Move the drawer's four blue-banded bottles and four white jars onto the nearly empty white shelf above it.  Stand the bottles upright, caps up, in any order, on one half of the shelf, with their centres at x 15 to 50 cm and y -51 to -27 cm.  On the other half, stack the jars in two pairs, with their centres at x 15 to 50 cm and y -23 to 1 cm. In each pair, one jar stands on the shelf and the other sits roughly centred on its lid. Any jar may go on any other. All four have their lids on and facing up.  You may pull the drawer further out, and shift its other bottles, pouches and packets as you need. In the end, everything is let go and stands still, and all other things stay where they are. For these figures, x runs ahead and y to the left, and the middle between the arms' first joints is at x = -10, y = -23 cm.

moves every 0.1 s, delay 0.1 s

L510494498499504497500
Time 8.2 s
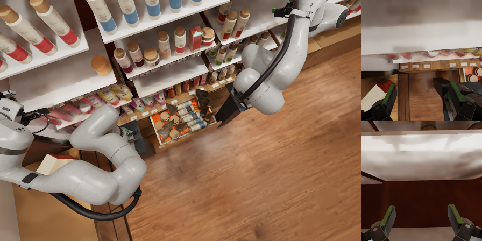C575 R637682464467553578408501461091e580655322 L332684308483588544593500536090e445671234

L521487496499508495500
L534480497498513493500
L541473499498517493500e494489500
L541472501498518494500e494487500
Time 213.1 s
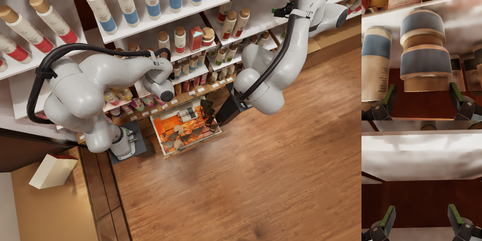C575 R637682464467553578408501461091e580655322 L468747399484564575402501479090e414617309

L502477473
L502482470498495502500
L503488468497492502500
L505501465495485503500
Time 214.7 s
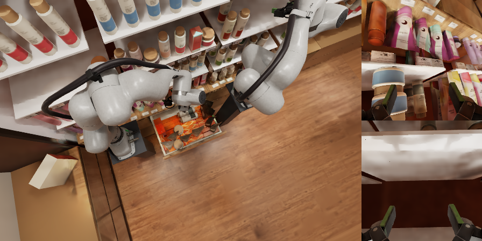C575 R637682464467553578408501461091e580655322 L475763362438572531446490416090e440628309

L520549474498471503500
L519550474498471503500
L520551475498471502500
L516540482499479502500
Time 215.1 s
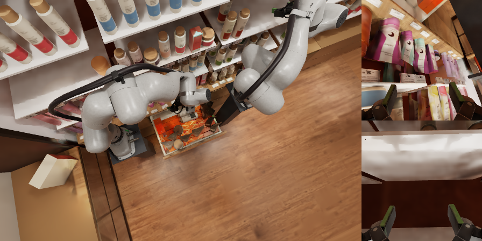C575 R637682464467553578408501461091e580655322 L478774354431572511472488405090e450638312

L516540482499479502500
L517541478499478502500
L515534481499481502500
L516539480499480502500
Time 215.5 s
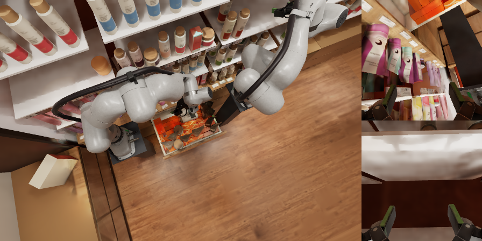C575 R637682464467553578408501461091e580655322 L481784349430571497493488401090e457646316

L516544478500478502500
L514539481500481502500
L514543480500480502500
L515546478500479502500
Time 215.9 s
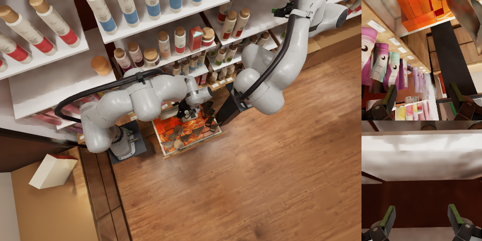C575 R637682464467553578408501461091e580655322 L484793344431571484512490401090e460653319

L515541481500481502500
L516545481500480501500
L517549480501479501500
L515545482501481501500
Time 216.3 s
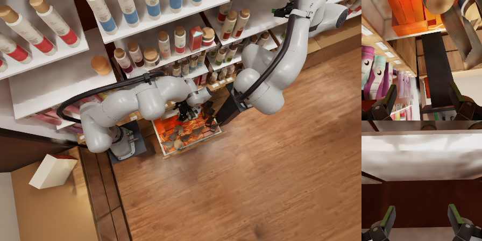C575 R637682464467553578408501461091e580655322 L486802338434570473530492405090e463661322

L515548481501480501500
L516551479502479501500
L515547481502481501500
L515551481502481501500
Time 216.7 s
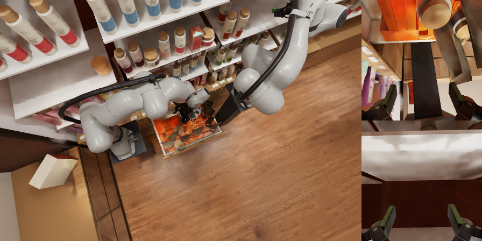C575 R637682464467553578408501461091e580655322 L489812333439570462548494412090e466668325

L515553480503480501500
L514551481503481501500
L512550482502483501500
L510546484501486501500
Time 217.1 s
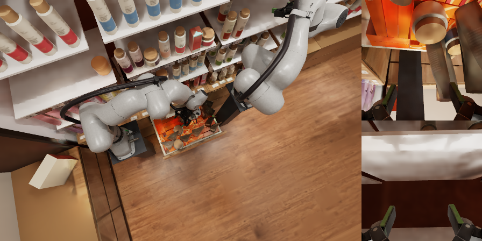C575 R637682464467553578408501461091e580655322 L492823328446571455563498422090e467676327

L509542486501488500500
L508537489501489500500
L507531491501491500500
L505527492500494500500
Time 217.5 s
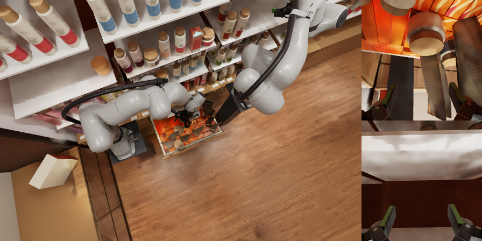C575 R637682464467553578408501461091e580655322 L493831325450571451570501429090e468683328

L504525493500495500500
L504524493500496499500
L503524493499497499500
L502524493499497499500
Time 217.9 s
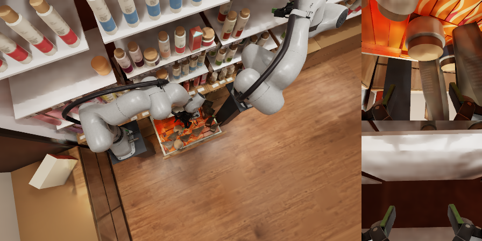C575 R637682464467553578408501461091e580655322 L493835325451572450572501431090e468686328

L502524493499497500500
L502522494499497500500
L503520495499497499500
L503517495
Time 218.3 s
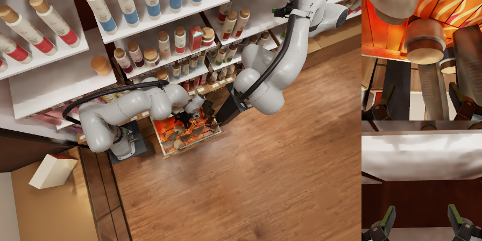C575 R637682464467553578408501461091e580655322 L493837324451571450572501431090e468688329

L503515496
L503514496
L502514496
L501513496
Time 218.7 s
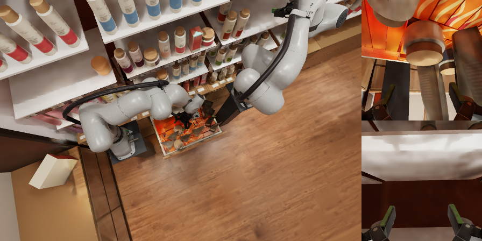C575 R637682464467553578408501461091e580655322 L494838324452572449573501432090e468689329

L501510497
L501506498
hold
L501498501
